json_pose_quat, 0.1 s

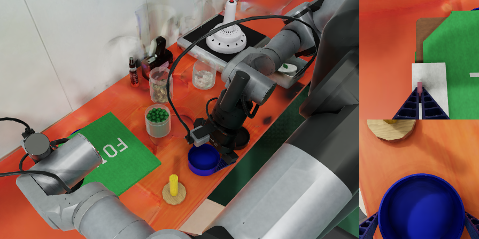R 262 106 25, 15 39 -91, 94 -35 0, 103. L 488 425 117, 57 -11 -82, -20 -98 0, 6. Camera 42 528 772, 38 -51 -77, -80 -59 0
{"right": {"position": [0.262, 0.106, 0.025], "rotation": [0.122, -0.801, -0.559, -0.177], "gripper": 0.103}, "left": {"position": [0.488, 0.425, 0.117], "rotation": [0.029, 0.948, -0.095, 0.301], "gripper": 0.006}}

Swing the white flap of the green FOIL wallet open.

{"right": {"rotation": [0.122, -0.801, -0.559, -0.178]}, "left": {"position": [0.488, 0.423, 0.120], "rotation": [-0.017, 0.946, -0.107, 0.306], "gripper": 0.000}}
